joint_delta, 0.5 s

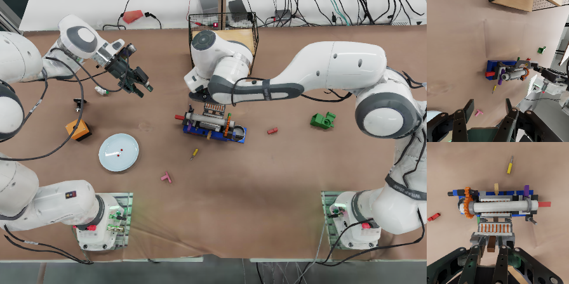R joints 25 43 40 -78 -34 108 -94, 438 43 196, 5 -5 -100, 26 97 -4, 25. L joints 15 13 -20 -120 -38 106 22, 458 323 219, -38 -60 -70, 1 -76 65, 60. Camera -57 34 1055, 33 2 -94, -1 -100 -2

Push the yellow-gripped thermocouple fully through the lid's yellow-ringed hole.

R500494497495499501501499 L500500500500500500500499
